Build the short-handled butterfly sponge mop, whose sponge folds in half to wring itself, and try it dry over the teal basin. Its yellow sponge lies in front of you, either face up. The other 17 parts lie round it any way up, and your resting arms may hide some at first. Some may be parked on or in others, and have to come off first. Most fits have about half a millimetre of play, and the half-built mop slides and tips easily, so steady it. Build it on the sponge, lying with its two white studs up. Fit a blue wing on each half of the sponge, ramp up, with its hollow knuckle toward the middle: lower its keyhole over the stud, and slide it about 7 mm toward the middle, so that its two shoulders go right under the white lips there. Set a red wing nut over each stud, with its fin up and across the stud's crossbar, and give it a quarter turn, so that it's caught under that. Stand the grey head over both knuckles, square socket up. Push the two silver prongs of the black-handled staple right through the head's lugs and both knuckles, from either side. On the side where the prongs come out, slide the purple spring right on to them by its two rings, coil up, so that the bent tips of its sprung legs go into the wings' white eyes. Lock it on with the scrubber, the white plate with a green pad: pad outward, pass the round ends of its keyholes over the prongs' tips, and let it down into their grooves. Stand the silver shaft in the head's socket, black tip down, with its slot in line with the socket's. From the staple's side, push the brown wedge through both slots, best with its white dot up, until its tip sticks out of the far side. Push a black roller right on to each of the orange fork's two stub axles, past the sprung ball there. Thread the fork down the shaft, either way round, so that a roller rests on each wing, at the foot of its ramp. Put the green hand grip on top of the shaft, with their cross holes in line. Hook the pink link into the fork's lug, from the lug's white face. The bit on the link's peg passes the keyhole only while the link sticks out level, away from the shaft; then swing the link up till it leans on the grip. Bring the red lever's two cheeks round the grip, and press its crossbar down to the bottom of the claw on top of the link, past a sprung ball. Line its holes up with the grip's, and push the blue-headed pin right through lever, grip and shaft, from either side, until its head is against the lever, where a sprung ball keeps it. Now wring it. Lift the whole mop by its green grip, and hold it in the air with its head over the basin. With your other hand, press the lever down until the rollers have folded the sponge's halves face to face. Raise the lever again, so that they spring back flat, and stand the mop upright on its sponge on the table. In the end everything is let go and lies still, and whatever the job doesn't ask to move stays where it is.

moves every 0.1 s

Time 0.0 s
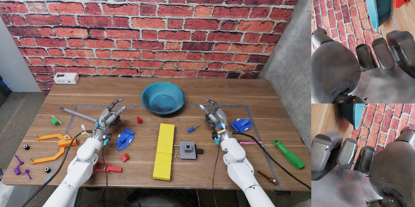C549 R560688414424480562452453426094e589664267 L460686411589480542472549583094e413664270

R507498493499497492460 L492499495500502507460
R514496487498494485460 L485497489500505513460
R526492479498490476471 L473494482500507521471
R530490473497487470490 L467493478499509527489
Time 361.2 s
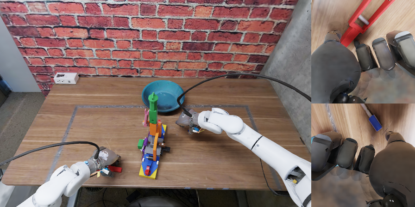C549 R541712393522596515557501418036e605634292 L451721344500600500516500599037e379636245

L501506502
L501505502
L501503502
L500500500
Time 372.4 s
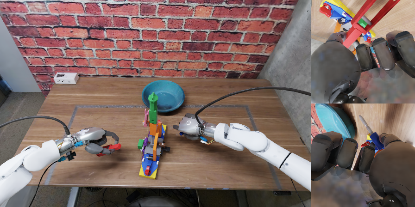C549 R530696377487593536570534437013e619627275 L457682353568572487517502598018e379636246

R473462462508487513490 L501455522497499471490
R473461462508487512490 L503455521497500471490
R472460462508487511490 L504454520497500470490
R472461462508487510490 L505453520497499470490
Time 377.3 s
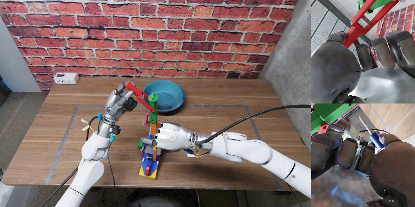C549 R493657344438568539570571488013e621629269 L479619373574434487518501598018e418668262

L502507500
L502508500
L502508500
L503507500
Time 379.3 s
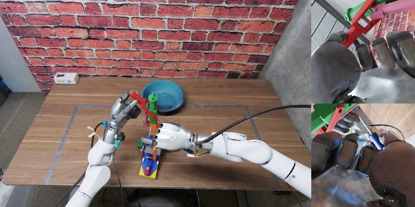C549 R493657344438568539570571488013e621629269 L482631373574434487518501598018e423670262

L503507499
L502504500
L501502500
hold
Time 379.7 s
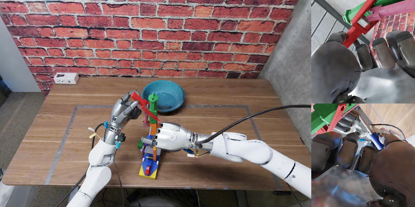C549 R493657344438568539570571488013e621629269 L483632373574434487518501598018e424670262

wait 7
L500502500
L500503500499499499490
L500503500
L500503500
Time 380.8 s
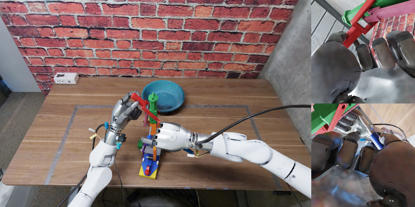C549 R493657344438568539570571488013e621629269 L483632373574433488517502598018e425670262

L500503500
L500503500
hold
L500502500
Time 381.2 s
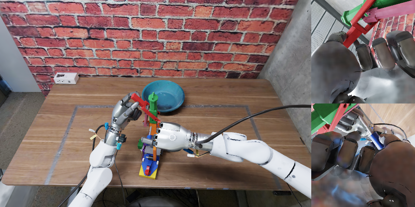C549 R493657344438568539570571488013e621629269 L483633373574433488517502598018e425671262

L500502500
L499502500
L499501500
L499502500
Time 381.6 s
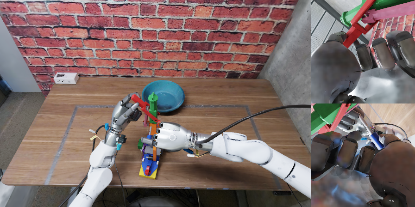C549 R493657344438568539570571488013e621629269 L483634373574434488517502598018e425671262

hold
L499502501
L499502500
L499502500
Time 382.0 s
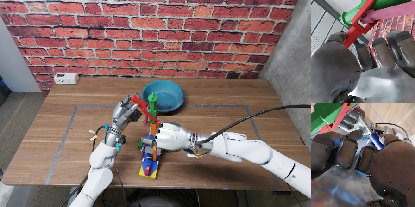C549 R493657344438568539570571488013e621629269 L483635373574433488517502598018e425671262

L500502500
L500502501
L500502501
L499502501
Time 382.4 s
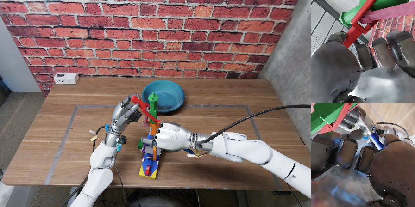C549 R493657344438568539570571488013e621629269 L483636373574433488517502598018e426671262

L499502501
L500502500
L500502500
L500502500
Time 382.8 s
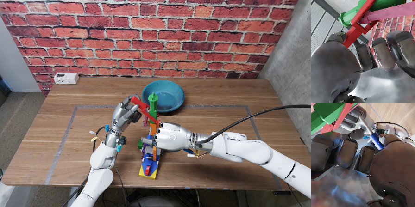C549 R493657344438568539570571488013e621629269 L482637373574433488517502598018e426671263

L499502501
L500503501
L500503501
L500502501
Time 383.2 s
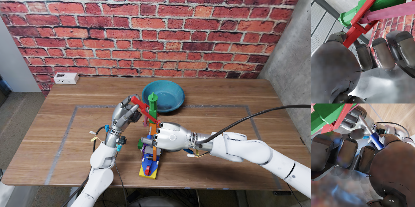C549 R493657344438568539570571488013e621629269 L482637373573433488517501598018e426671263

L500502501
L500502501
L500502501
L500502501
L500502500
L500502500
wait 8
L501500501
L501498501499501501490
L499498501
L497498500
L495498500
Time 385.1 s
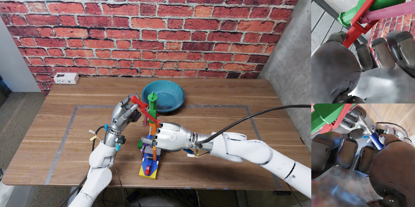C549 R493657344438568539570571488013e621629269 L482637374574434488518503598018e425670263

L495498500
L495498500
L495498500
L494498500
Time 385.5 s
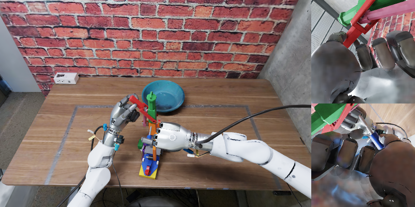C549 R493657344438568539570571488013e621629269 L481637374574434488518503598018e424670263

L494498500
L494497500
L494497500
L496497500
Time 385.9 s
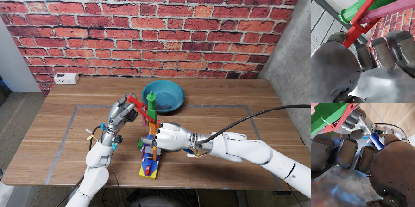C549 R493657344438568539570571488013e621629269 L479637374574434489518503598018e424670263

L498497500
L499497499
L499497499
L499497499
L499497499
L499497499
L499498499
L499498500
L499498500
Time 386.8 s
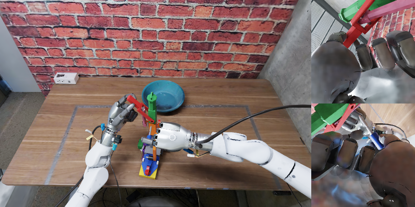C549 R493657344438568539570571488013e621629269 L478637374574434488518503598018e423670263

L499498500
L499498500
L499498500
L499498500
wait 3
L500500501500500499490
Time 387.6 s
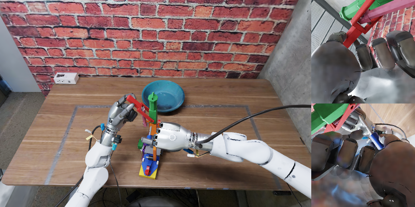C549 R493657344438568539570571488013e621629269 L478637374574434488518503598018e424670263

L500501501500500497490
hold
hold
hold
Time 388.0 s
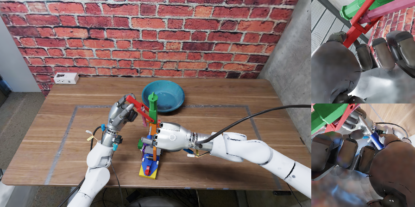C549 R493657344438568539570571488013e621629269 L478637374572432488518503598018e425670263

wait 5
L501500500
hold
hold
hold
hold
R500500502
R500500503
R500499505501501500490
R499498505501502500490
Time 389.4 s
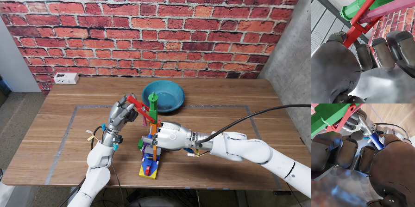C549 R494657346439568539570570487013e621629270 L478637374572432488518503598018e425670263

R499499504
R498499502500501500490
R499499503
R499498504500502501490
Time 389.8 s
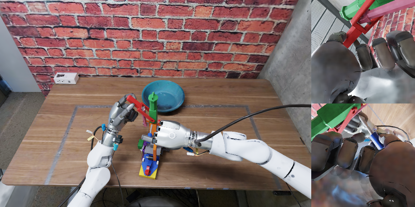C549 R494657347440568541570570486013e620630270 L478637374572432488518503598018e425670263

R499497504e498507498
R499498503501501500490e497507498
R499499504
R500500504
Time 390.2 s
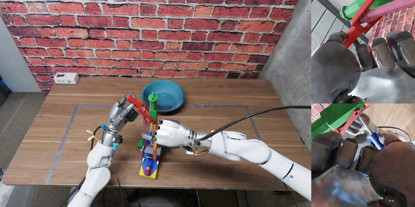C549 R493657348440568542570570485013e620631269 L478637374572432488518503598018e425670263

R500499504
R500498504
R500498504
R500499503
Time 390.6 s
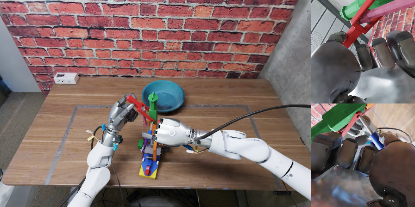C549 R494657350440568542570570485013e619632270 L478637374572432488518503598018e425670263

R500499503
R500499503
R499499503
R499499503
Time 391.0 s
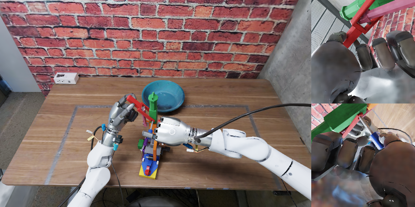C549 R494657351440568542570570485013e619632270 L478637374572432488518503598018e425670263

R500499503
R500499503
R500500503
R500500504
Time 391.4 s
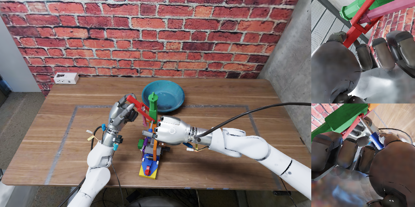C549 R494657351440568542569570485013e619632271 L478637374572432488518503598018e425670263

R500500504
R501500505
R501500505
R500500505
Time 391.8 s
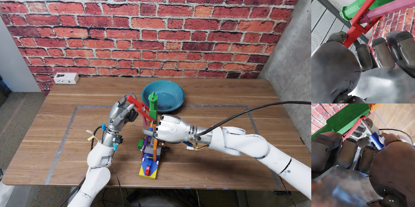C549 R494657353440568542569570485013e618632272 L478637374572432488518503598018e425670263

R500500504
R500500504
R500500504
R501500505
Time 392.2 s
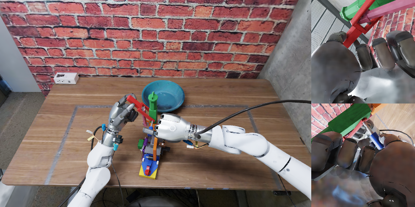C549 R494657354440568542569570485013e618632273 L478637374572432488518503598018e425670263

R501500505
R500500506
R500500506
R501500505
